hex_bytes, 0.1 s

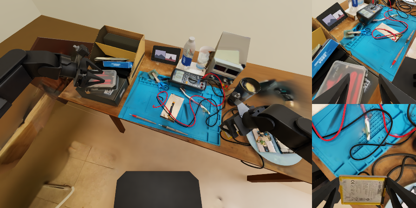R 298 510 212, -21 93 30, 84 2 54, 79. L -215 427 371, 75 61 25, 31 0 -95, 47. Base. Camera 600, 1 87 50, 100 -1 0

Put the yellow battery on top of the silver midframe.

74A8C87D07E17B58AB51C800800800800800800843800800800
